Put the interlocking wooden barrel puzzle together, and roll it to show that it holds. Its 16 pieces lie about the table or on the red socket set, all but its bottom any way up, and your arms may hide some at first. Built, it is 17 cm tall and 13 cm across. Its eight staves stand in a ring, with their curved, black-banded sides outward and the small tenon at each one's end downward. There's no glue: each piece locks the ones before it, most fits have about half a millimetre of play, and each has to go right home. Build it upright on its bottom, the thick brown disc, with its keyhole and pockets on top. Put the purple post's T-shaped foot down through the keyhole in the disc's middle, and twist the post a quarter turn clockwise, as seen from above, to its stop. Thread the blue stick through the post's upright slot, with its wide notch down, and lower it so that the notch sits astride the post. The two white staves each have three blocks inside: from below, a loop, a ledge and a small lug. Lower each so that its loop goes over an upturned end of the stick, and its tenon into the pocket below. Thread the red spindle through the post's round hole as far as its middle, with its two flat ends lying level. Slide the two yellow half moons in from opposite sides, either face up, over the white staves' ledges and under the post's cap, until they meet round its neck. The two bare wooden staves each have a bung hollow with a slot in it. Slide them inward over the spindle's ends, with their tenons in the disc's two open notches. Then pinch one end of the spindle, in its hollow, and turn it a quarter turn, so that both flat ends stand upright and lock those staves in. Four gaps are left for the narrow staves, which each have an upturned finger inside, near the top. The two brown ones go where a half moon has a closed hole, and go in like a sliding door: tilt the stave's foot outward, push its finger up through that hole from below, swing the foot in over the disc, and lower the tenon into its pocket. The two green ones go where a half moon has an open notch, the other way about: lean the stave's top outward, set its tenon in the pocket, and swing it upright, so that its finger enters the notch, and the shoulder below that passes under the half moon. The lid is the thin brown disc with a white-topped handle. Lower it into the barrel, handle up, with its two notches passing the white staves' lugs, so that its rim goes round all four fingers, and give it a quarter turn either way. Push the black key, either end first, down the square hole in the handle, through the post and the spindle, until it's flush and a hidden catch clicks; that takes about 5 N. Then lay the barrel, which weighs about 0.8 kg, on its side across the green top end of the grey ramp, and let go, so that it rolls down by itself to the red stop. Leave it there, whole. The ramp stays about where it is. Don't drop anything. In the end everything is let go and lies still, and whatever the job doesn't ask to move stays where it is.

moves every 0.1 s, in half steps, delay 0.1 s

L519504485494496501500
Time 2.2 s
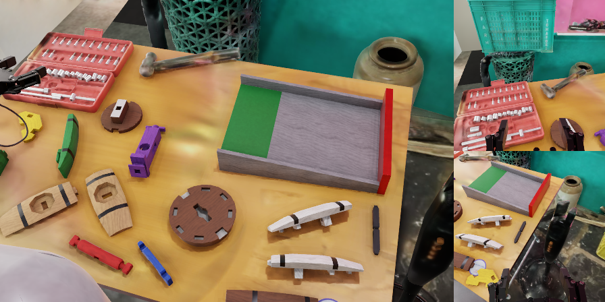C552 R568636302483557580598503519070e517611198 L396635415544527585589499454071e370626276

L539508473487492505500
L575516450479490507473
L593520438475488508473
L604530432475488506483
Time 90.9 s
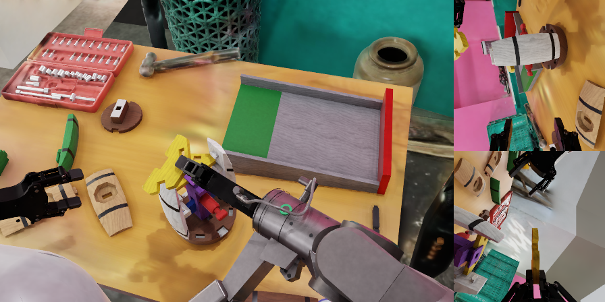C552 R477624342427513567467407483008e568592237 L430647351583535544471594481059e324570291

R580624490476520548493 L529534473445480463500
R544608506480516539493 L529532475446478461500
R518584516487512525493 L529534473444478461500
R497540523495506513493 L527530474451482464500e516548497
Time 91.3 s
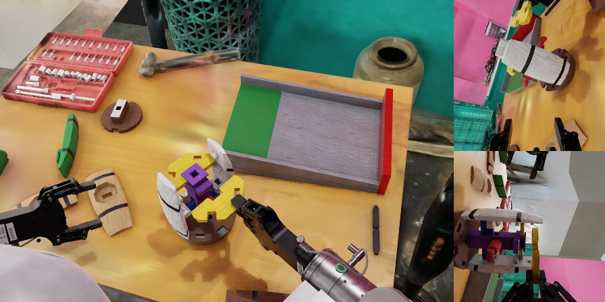C552 R491646341434501575498400499008e563599231 L436654346584528546508578437059e328579294

R485516524 L526526478458484468500e515544493
R484500520 L517522486469488478500
R485502514 L514514489478492484500
R491502506 L505508497488496492500
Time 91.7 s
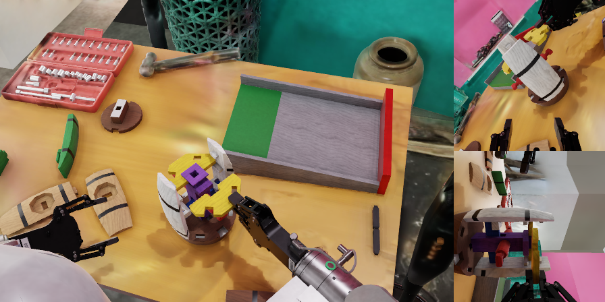C552 R489648345435500576500400500008e559604233 L440658343585524547525559423059e330585294

R496500501 L503502497
hold
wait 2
R497502503
R495500505
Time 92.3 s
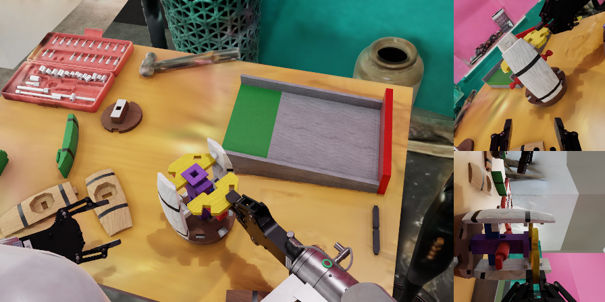C552 R488648345434500576500400500008e558605234 L440659342585524547527556422059e330586294

R495500505
R495500505
R493500506500500498493
R495498505
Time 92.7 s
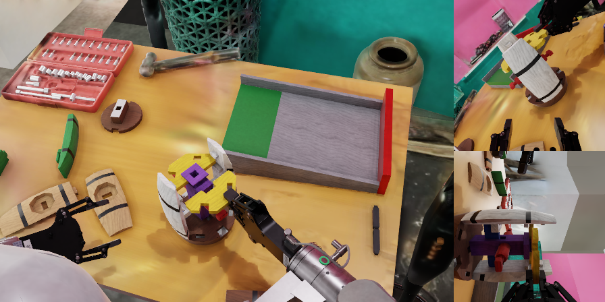C552 R487648346434501576500400500008e558606235 L440658342585524547527556422059e330586294

R493496506
R493498506500500500493
R493500506
R493500506498500498493
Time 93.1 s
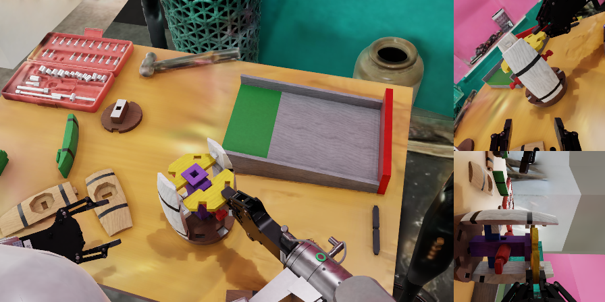C552 R486648348434501576499400501008e557607235 L441658342585524547527556422059e330586294

R493502508
R493500508
R493500506
R495500505
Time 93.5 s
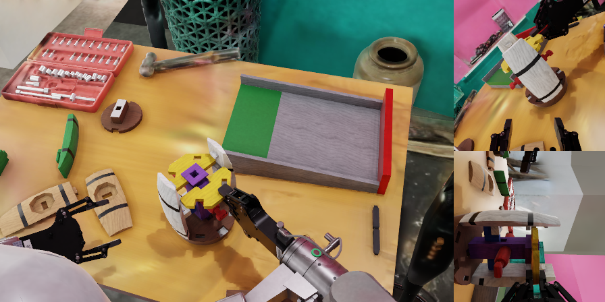C552 R485648349435503576498400502008e557607236 L441658342585524547527556422059e330586294

R495500505
R495500507
R493500508
R493500508
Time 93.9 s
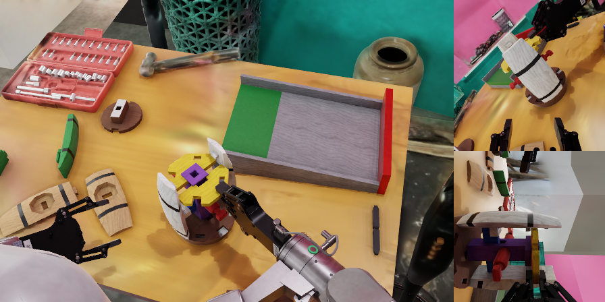C552 R484648350435503576498400502008e556608237 L441658342585524547527556422059e330586294

R495500505
R495500505
R495500505
R493500506
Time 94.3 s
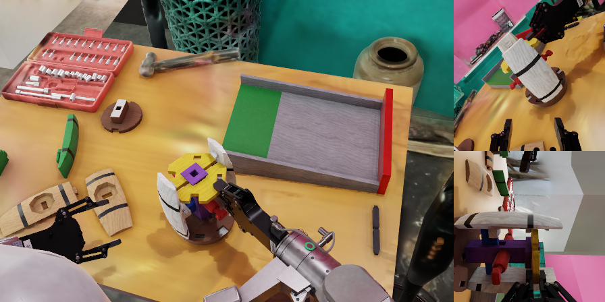C552 R483648351435503576498400502008e556609238 L441658342585524547527556422059e330586294

R493500506
R495500505
hold
hold
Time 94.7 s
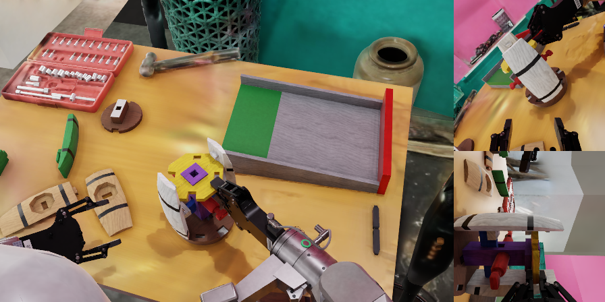C552 R482648352435502576498400502008e555610238 L441658342585524547527556422059e330586294

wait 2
R500500500500500500514
R500500500500500500511
R500500500500500500508
hold
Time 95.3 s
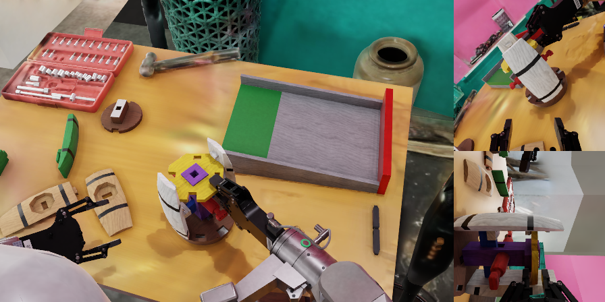C552 R482648352435502576498400502017e555610238 L441658342585524547527556422059e330586294

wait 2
R507500492 L501492514498502502500
R515500482 L502484528497504505500
R524500470 L504466554500508508500
R533498462 L505458569499510513500
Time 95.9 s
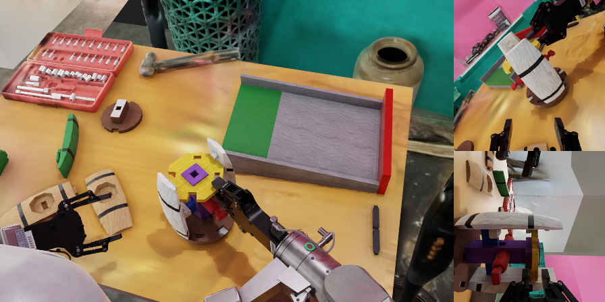C552 R484648350434502575498400502017e557608237 L441657346586528544523554419059e330584295

R524478454504496491500 L505450579499510513500
R515460447508492480500 L507448576499512513500
R475424461520480461540 L505450579499512513500
R439402477529472446540 L504450581499510513500
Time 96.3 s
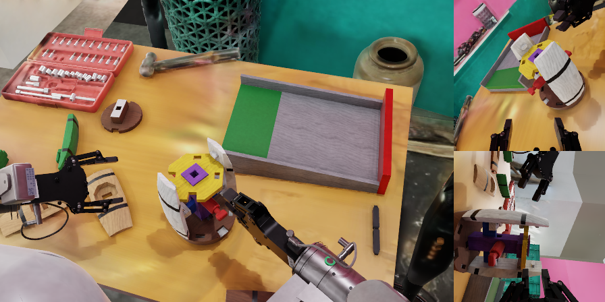C552 R487643341431507572486401496023e563599233 L443649359586538534511552415059e330579299

R406400494529468446540 L506454572500508510500
R388420502525468447521 L508458564500508508500
R372450506515474449509e466564559 L505472548500506508500
R365474510506480454500e436592580 L502476538501504506500
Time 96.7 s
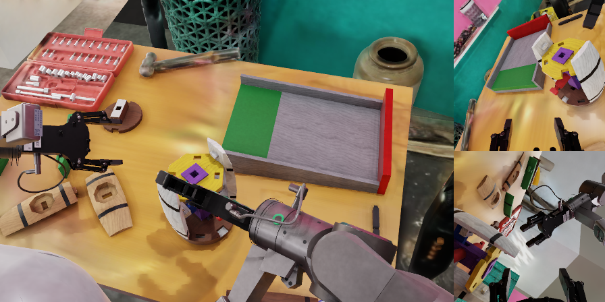C552 R468630340424529559450417475068e566596240 L444641371585545527501551414059e332578303

R367504517502486454500 L500488518
R375532526504488452500 L500494510e502508498
R395562536506490452500 Le501510496
R414582546508490453500
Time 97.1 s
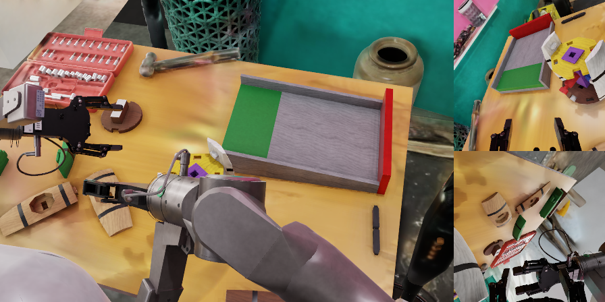C552 R445637344436556553424442469069e549613259 L444639375585546526498551414059e333578305

R434598552508490451500 L498504500
R447604555509490449500 L498504500
R465594555514490452500
R479586552514490454500
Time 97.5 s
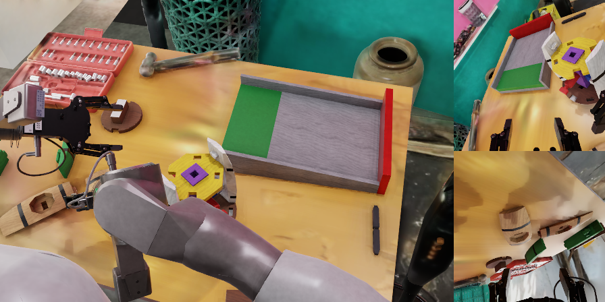C552 R433658355457572554411476461069e530617277 L444639375585546526499551414059e333578305

R491566541511492465500
R492544528509494475500
R497522515505498487500
R497508503
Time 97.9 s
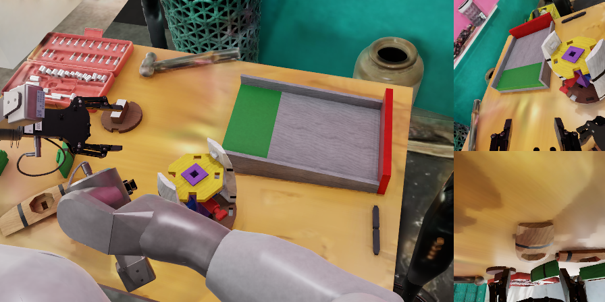C552 R431670362471576558410500456069e520616286 L444639375584547526499551414059e333578305

hold
hold
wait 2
R493518514
R486538530
